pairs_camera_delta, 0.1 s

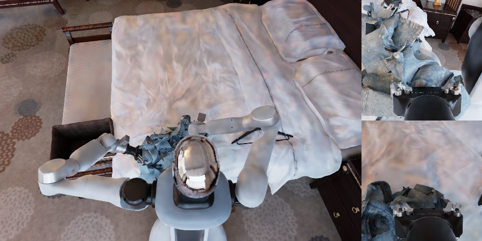R 140 44 1450, 18 -2 98, 94 28 -17, 78. L -174 230 1344, 77 39 51, 6 74 -67, 82. Camera 1417, -1 -52 -86

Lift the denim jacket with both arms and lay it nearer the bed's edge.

R: position x=+0 y=+15 z=+9 rotation rx=-1.6 ry=+0.8 rz=-1.0 grip=-40 | L: position x=-4 y=+10 z=+10 rotation rx=-0.8 ry=-0.6 rz=+0.2 grip=-40
